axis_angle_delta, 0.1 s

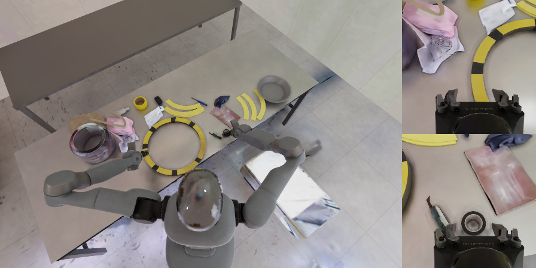R 623 -154 28, 43 24 -87, 50 -87 0, 71. L 390 423 113, 48 14 -87, 26 -96 -1, 71. Camera -115 -12 1431, 45 3 -89, 6 -100 0

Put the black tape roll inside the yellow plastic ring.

right position: 0.0 0.0 0.0; rotation: -0.46 -0.43 0.78 0.1; gripper: 6.8
left position: 0.0 0.0 0.0; rotation: 0.70 -0.71 0.02 0.1; gripper: 7.2
